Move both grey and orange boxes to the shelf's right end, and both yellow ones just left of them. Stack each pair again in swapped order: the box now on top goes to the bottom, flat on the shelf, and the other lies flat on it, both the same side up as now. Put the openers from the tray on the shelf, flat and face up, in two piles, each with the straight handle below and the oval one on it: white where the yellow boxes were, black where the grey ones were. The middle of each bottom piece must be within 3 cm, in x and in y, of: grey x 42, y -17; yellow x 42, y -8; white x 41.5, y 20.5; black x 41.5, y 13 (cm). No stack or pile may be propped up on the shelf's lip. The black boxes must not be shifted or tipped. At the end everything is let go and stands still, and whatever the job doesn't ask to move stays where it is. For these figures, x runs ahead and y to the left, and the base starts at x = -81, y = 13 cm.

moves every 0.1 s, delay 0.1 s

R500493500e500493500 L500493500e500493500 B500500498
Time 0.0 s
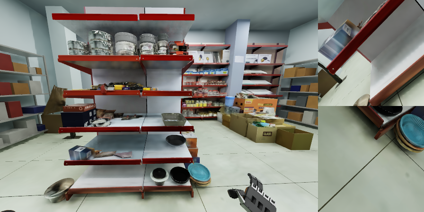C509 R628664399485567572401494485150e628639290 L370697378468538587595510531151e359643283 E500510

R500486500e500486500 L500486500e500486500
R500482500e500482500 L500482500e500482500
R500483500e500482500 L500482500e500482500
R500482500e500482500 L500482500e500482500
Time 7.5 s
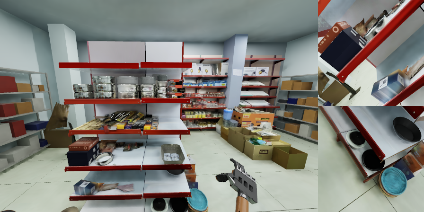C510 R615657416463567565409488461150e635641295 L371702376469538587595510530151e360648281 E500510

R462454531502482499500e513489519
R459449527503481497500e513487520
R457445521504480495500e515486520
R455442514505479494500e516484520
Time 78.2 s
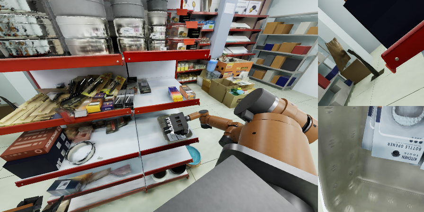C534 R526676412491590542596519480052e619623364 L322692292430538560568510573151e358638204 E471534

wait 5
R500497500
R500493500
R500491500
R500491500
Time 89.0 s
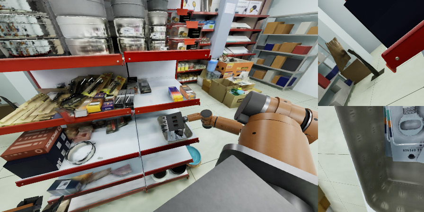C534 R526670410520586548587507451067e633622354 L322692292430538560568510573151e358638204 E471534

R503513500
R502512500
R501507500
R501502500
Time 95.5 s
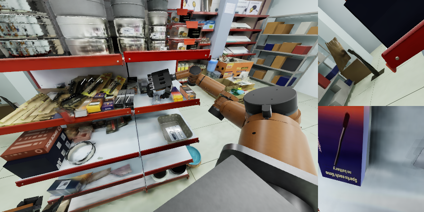C534 R496598429505590543591514461051e606586394 L322692292430538560568510573151e358638204 E471534

R500506500
R500502499
R500500500500500500517
R500500500500500500517
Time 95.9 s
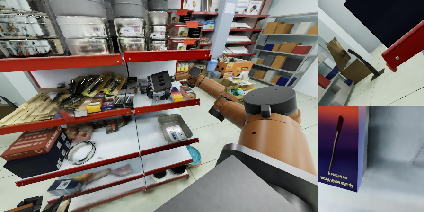C534 R496600429505590543591514460057e606587394 L322692292430538560568510573151e358638204 E471534

R500500500500500500505
hold
hold
hold
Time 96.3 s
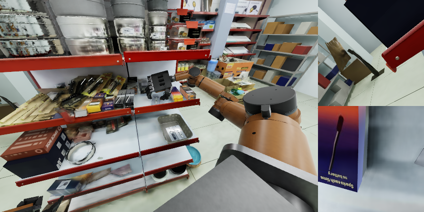C534 R496600429505590543591514460068e606587394 L322692292430538560568510573151e358638204 E471534

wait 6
R500494500
R500488500
R502487492501499501500
R505488483
R511492470502499502500
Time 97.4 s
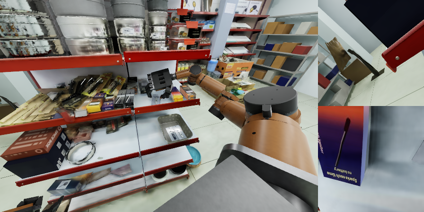C534 R496596428504590543591515461068e607585395 L322692292430538560568510573151e358638204 E471534

R514494460503498503500
R518495450502498503500
R520494442502498503500
R521496443503497503500
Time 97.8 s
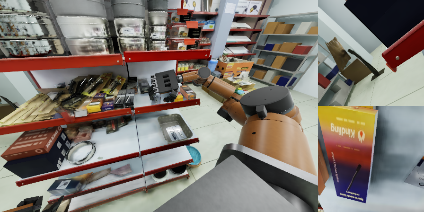C534 R502592407499589546591520464068e621586391 L322692292430538560568510573151e358638204 E471534

R520497447503497503500
R521508455502497502500
R523519463502497501500
R524534475499497499500
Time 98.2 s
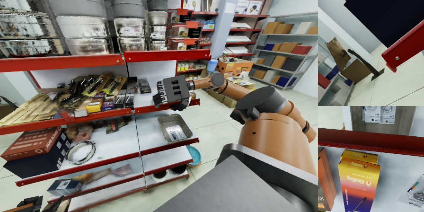C534 R511593386493587549592525469068e636587383 L322692292430538560568510573151e358638204 E471534

R525545486498497498500
R521554492495498497500
R516560496492498496500e503543464
R508553499491499497500e494536473
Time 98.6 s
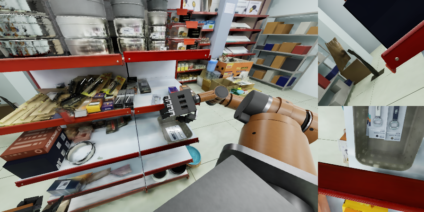C534 R521613381494588546594521472068e644598370 L322692292430538560568510573151e358638204 E471534

R501543502490500497500
R499529501493500498500
R499516501496500499500
R500508500
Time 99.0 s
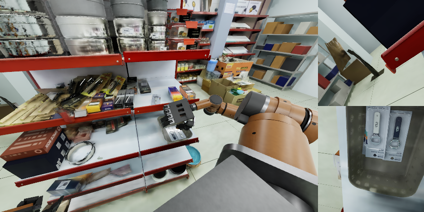C534 R522629382497593536595515471068e642608363 L322692292430538560568510573151e358638204 E471534

hold
hold
hold
R504504502501501500500
R508508504502503501500
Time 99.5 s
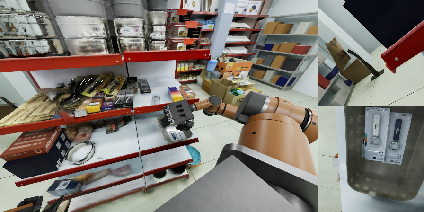C534 R522630382497593535595514471068e642609362 L322692292430538560568510573151e358638204 E471534

R516517509504505501500
R524525513505507501500
R531533516506509501500
R534538518507511502500
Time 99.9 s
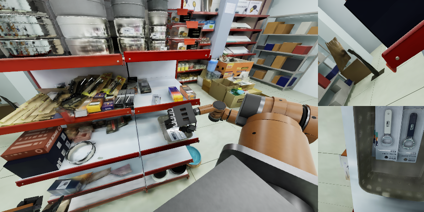C534 R528637386498591542592518465068e647612353 L322692292430538560568510573151e358638204 E471534

R528539525503510502500
R521538532500508502500
R511534540498505502500
R504532543496503502500
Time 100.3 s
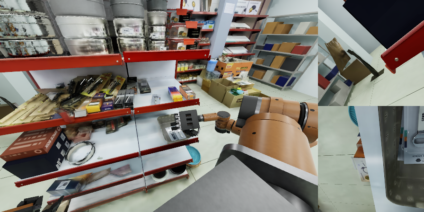C534 R541655400502588548586523454068e646619337 L322692292430538560568510573151e358638204 E471534

R500529541497502502500
R499528536498502502500
R498521524
R498514512
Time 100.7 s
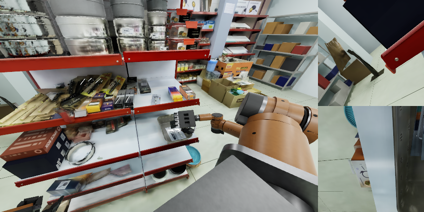C534 R541668415501590545584523451068e637624344 L322692292430538560568510573151e358638204 E471534

R499506505
hold
hold
hold
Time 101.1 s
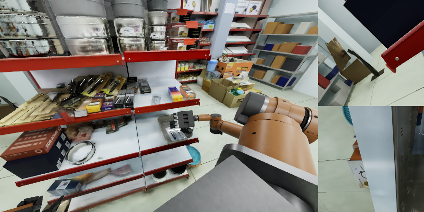C534 R541670418501590544584523451068e634625346 L322692292430538560568510573151e358638204 E471534

R500503500
R501506500
R501507500
R500507500
R492504498
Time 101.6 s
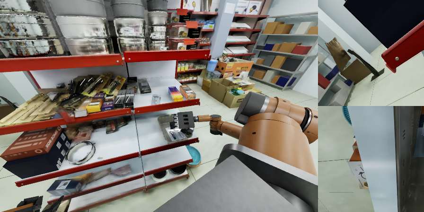C534 R541672418501590544584523451068e633626346 L322692292430538560568510573151e358638204 E471534

R486501496
R484500495e488508496
R483500495e487508496
R490499497
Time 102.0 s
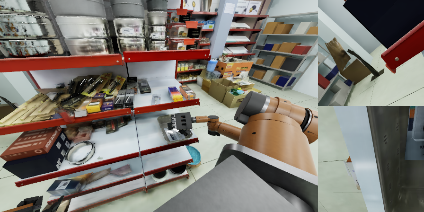C534 R535673416501590544584523451068e630627345 L322692292430538560568510573151e358638204 E471534

R497500499
R500500500
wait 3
R495500498
R489500496
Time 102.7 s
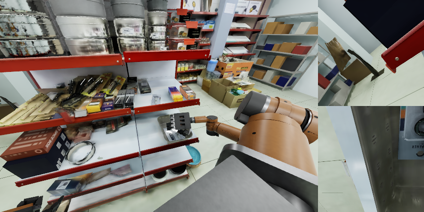C534 R533673415501590544584524451068e629628345 L322692292430538560568510573151e358638204 E471534

R487500495
R488500495
R493500497
R498500499
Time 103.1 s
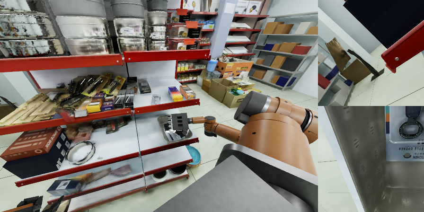C534 R529673414501590544584523451068e627629344 L322692292430538560568510573151e358638204 E471534

hold
hold
R500497500
R500494500
R500493500
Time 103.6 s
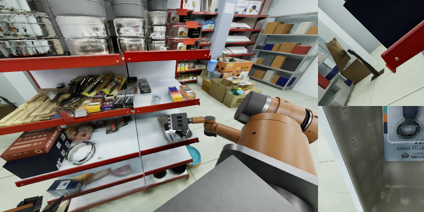C534 R528673413501590544584524451068e627629344 L322692292430538560568510573151e358638204 E471534

R500493500
R502496500500497500500
R503499500499495499500
R506500500500489498500
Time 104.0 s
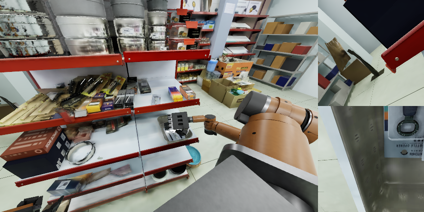C534 R529670413500590544585523453068e628628347 L322692292430538560568510573151e358638204 E471534

R509500499500483498500
R510500501500482498500
R509500501501482498500
R506500501500488498500
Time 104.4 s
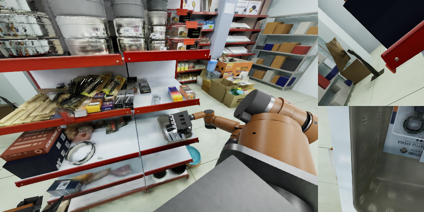C534 R532671412492590543595520476068e626623359 L322692292430538560568510573151e358638204 E471534

R504499501500493498500
R502500500501496499500
hold
hold
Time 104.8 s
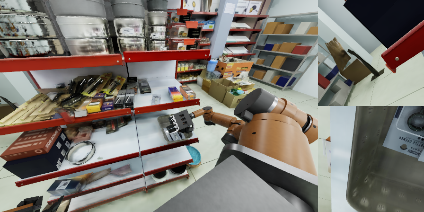C534 R534671412489590542597519485068e624620365 L322692292430538560568510573151e358638204 E471534

hold
R500506500
R501512500
R501513499
R500512500
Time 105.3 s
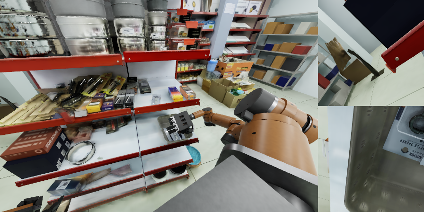C534 R534674412489590542597519485068e623620365 L322692292430538560568510573151e358638204 E471534

R499507500
hold
R500500500500500500483
R500500500500500500483
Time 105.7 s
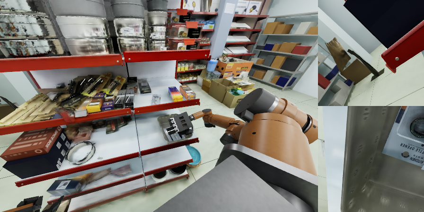C534 R534676412489590542597519485061e622621365 L322692292430538560568510573151e358639204 E471534

hold
hold
hold
hold
